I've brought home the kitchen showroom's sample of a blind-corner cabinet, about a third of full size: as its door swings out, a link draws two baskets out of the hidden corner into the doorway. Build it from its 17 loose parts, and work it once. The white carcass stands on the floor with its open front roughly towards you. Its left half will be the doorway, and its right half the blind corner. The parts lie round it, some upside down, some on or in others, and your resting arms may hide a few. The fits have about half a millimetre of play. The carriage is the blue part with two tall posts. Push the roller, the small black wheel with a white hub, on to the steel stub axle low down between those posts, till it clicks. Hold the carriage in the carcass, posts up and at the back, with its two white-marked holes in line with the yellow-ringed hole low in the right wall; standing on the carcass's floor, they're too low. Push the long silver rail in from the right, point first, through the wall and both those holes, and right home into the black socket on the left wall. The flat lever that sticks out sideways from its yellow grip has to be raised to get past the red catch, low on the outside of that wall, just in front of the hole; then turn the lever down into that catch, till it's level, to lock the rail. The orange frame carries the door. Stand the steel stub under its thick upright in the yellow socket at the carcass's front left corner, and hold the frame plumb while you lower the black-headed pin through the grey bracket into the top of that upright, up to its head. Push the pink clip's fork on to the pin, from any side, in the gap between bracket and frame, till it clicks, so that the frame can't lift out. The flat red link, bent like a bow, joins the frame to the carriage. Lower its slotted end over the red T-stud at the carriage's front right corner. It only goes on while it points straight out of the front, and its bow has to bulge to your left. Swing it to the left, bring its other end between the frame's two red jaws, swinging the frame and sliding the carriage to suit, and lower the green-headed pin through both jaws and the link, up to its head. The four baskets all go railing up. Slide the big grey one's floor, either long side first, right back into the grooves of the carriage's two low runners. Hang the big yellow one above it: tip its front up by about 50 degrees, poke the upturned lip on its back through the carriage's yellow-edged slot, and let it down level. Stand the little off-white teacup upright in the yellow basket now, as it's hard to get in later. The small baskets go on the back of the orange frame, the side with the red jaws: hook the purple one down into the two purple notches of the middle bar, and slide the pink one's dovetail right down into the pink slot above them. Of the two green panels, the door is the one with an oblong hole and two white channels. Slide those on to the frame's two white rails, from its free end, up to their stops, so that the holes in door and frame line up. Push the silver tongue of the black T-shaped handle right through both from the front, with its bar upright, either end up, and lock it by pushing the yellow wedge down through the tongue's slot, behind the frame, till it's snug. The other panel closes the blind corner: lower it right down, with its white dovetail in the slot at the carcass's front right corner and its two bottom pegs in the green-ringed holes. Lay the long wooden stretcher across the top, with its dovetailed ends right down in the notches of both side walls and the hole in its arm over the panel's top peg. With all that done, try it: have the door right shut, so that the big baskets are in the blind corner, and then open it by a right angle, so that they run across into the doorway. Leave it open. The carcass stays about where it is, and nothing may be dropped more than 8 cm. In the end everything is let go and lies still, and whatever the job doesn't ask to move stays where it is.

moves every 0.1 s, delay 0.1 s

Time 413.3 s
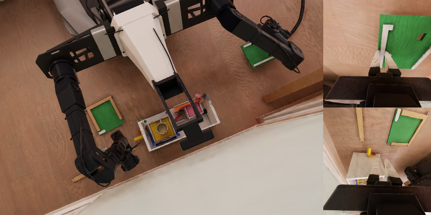C581 R456830263499597525445479581013 L621858390495600497543500410010

R503485496500489498500 L473481501498506505491
R503483497500488498500 L465479501498506507491
R503487496499492498500 L475484501499503505491
R503488497499492498500 L474487500498504506491
R502487498499490499500 L469489497497506508491
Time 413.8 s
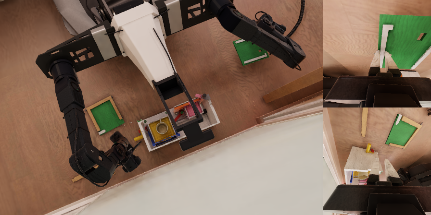C581 R457824262497597524431480569013 L607850390485599495533500406010

R503485498500489498500 L462488497497506510491
R504488498500492498500 L470491497498504507491
R503487498499491498500 L469492496498504508491
R502486499499488498500 L464492495498507510491
R503483499500487498500 L459491494497507512491
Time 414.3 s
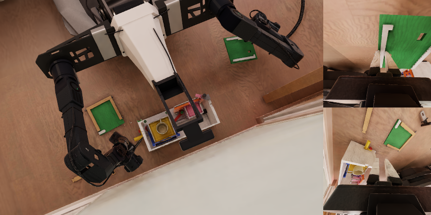C581 R457819262494597524420481557013 L595846390473596493524500403010

R502488499500493498500 L472493495498503508491
R503488498500492498500 L472494494499504508491
R502486499500488498500 L468494491499507510491
R503485499500488498500 L463493488498508512491
R503485499499488497500 L466493482499508511491
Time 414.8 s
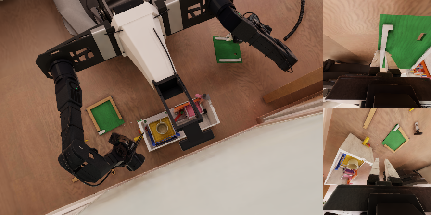C581 R458813262492597524410482540013 L579844387458591495514500401011

R503485500500487497500 L469493475500509510491
R502484501500487497500 L471492469499511509491
R502486501500488497500 L481487464498510507491
R503486502500488497500 L489483462499509505491
R503487502500488498500 L496481458498510503491
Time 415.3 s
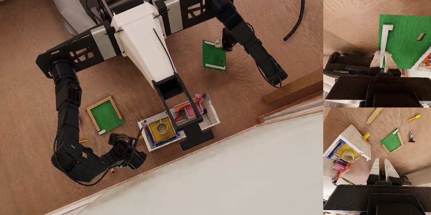C581 R458807263490597522403486519013 L566840378444583504499504400011

R503491501500492498500 L499486466497508501490
R502491501500492497500 L503484466495507499490
R501490503500490497500 L504480466496506499490
R502489504500488497500 L504475461495507499490
R501492503500491498500 L506482467494506498490
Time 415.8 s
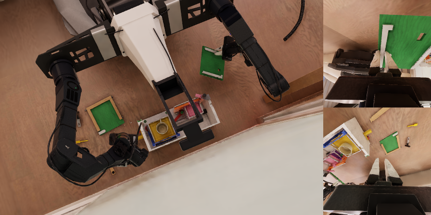C581 R459803264490597520401489502013 L564832365442581511488505401011

R501492504500492498504 L506481467494506498490
R500491504500490498500 L504477468496506498490
R501489505501488497500 L504473462494508498490
R501492504501491498500 L505480468493506498490
R501493503500491498500 L502480467493506498490
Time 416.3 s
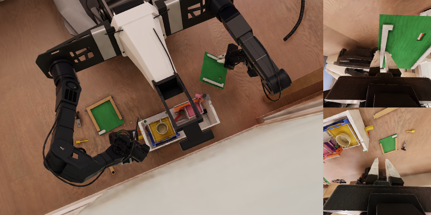C581 R460799266489598519401492485017 L565822353444582514480502402011

R500492504500489497500 L498478467495507498490
R501491505501488496500 L496475461494508499490
R500493503501492498500 L499481468494506499490
R500493503500492498500 L494484468494507499490
R500492504500490497500 L489485467496509500490
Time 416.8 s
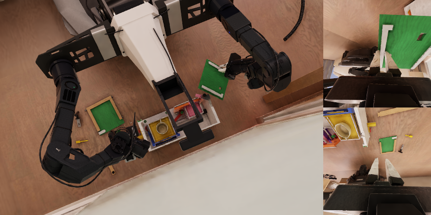C581 R460796268490598518405496469017 L565814340447584516470500405011

R501491505500488496500 L484483461494510502490
R499494503500492497500 L489487469494507501490
R499494504500492497500 L485489471495507502490
R499493504500490497500 L480490471496509502490
R500492505501487496500 L475489465494510504490
